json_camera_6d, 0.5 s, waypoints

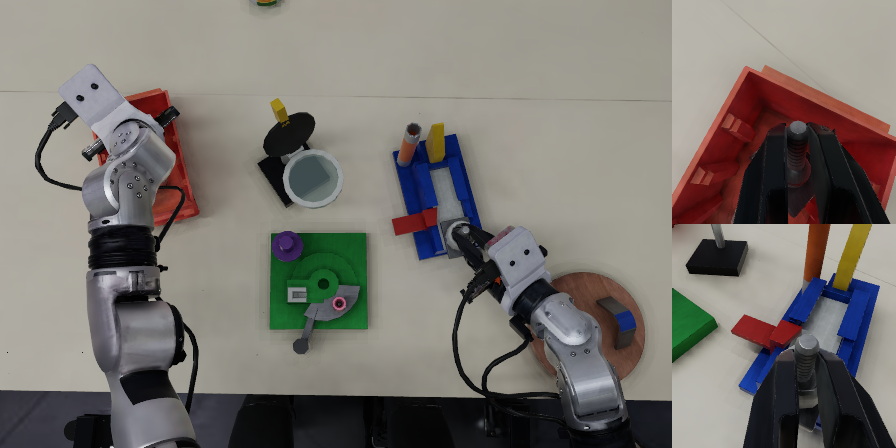R 155 13 793, -55 -61 56, 79 -59 14, 11. L -263 -131 822, -37 -39 84, 75 -66 3, 11. Camera 851, 0 -21 -98
{"right": {"position": [0.155, 0.013, 0.793], "rotation": [-0.248, -0.525, -0.814, 0.794, -0.592, 0.140], "gripper": 0.011}, "left": {"position": [-0.263, -0.131, 0.822], "rotation": [-0.541, -0.644, -0.541, 0.754, -0.656, 0.026], "gripper": 0.011}}

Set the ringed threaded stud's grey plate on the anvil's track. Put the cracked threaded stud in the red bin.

{"right": {"position": [0.151, 0.009, 0.797], "rotation": [-0.240, -0.533, -0.811, 0.800, -0.582, 0.145], "gripper": 0.000}, "left": {"position": [-0.262, -0.125, 0.842], "rotation": [-0.545, -0.640, -0.541, 0.747, -0.664, 0.032], "gripper": 0.000}}
